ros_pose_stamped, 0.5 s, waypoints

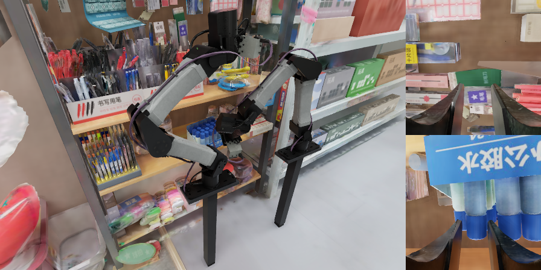R 223 46 92, 75 0 -66, 8 99 9, 27. L 169 109 500, 83 -55 7, 10 2 -99, 28. Camera -519 521 604, 76 -39 -53, -46 -89 -1
right_pose: {position: {x: 0.2229, y: 0.0462, z: 0.0919}, orientation: {x: 0.057, y: 0.910, z: 0.027, w: 0.411}}
right_gripper: {position: 0.0269}
left_pose: {position: {x: 0.1686, y: 0.1094, z: 0.5005}, orientation: {x: -0.301, y: 0.611, z: -0.633, w: 0.368}}
left_gripper: {position: 0.0282}

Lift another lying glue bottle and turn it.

right_pose: {position: {x: 0.2113, y: 0.0376, z: 0.1315}, orientation: {x: 0.081, y: 0.907, z: 0.034, w: 0.411}}
right_gripper: {position: 0.0265}
left_gripper: {position: 0.0273}
